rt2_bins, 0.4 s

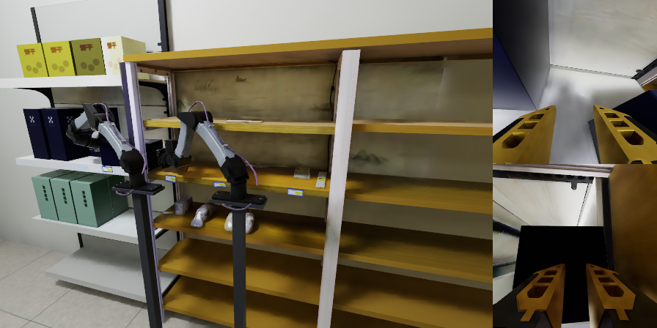R 277 310 50, 54 84 -8, -2 -8 -100, 24. L 307 677 77, 90 -16 -39, -7 -97 25, 46. Camera -828 -508 359, 92 28 -26, 28 -96 0

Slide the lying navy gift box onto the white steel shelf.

0 129 129 136 120 104 137 149 129 127 127 136 126 124 127
